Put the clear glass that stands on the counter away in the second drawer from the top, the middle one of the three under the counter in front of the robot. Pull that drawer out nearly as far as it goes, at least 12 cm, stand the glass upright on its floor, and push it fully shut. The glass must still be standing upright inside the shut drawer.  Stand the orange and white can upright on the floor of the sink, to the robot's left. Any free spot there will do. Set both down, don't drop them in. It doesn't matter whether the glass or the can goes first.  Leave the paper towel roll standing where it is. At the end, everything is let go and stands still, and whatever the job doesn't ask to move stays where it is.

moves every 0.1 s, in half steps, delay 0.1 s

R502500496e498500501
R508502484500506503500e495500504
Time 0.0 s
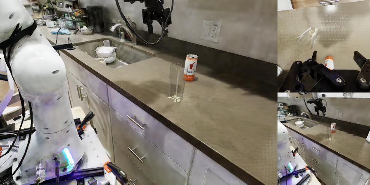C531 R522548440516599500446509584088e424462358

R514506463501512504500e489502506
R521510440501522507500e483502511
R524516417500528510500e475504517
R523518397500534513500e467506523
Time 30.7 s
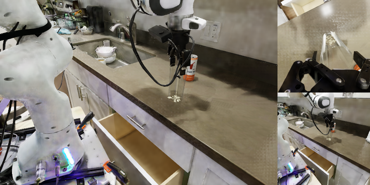C531 R541578419505600502473500596087e438463372

R514506504
R512506506
R509504505
R507500505
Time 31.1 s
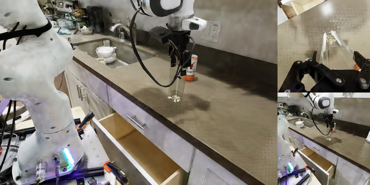C531 R542579419506600501474500596087e439463372

R505498503
R502496503
hold
hold
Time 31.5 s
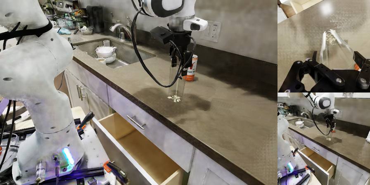C531 R543579420506600502474500596087e441463372

hold
hold
hold
R499498498498500501460
R499498498498500501460
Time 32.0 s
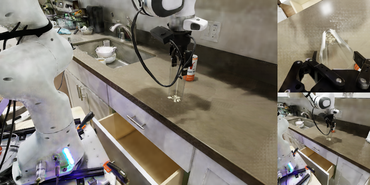C531 R543579420506600502474500596085e441463372

R496498498498500501460
R496498498498500501460
R496496498498500501460
R496496498498500501460
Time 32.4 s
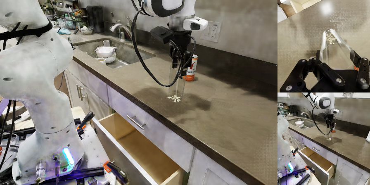C531 R543579420506600502474500596074e441463372

R493476498
R492456496
R477428475501500502490
R464406455
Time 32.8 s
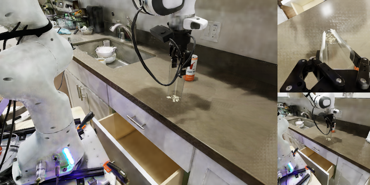C531 R542578419504600501474500597074e439463372

R444416417504498502490
R430436389505494503490
R415464371507492505490
R409482363507492505490
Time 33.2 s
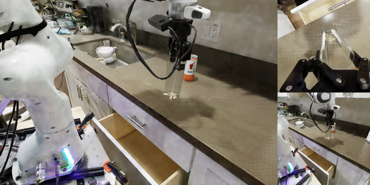C531 R537568408500600500475500597074e428463372

R406490365508492504490
R407490370510492503490
R415518386510492503490
R423544400511492501490
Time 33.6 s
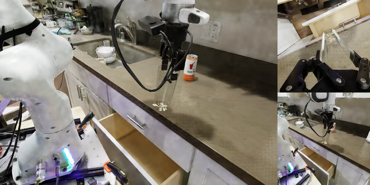C531 R525568386494600500474498597074e415465371

R447588437509492498490
R470620468508494497490
R492642493508494494490
R501654504508496494490
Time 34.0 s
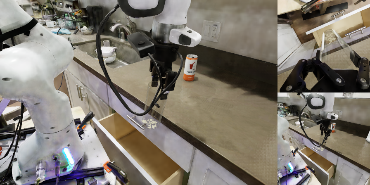C531 R517580375492600501473497596074e412466371

R507658509508496494490
R509660508508496497490
R511658507508496497490
R511658507508498497490
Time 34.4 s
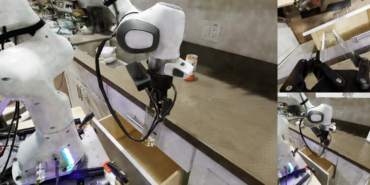C531 R516603376493600501472497596074e429463369

R509656508507498492490
R508656507505500491490
R503652510504502489490
R497650512504504486490
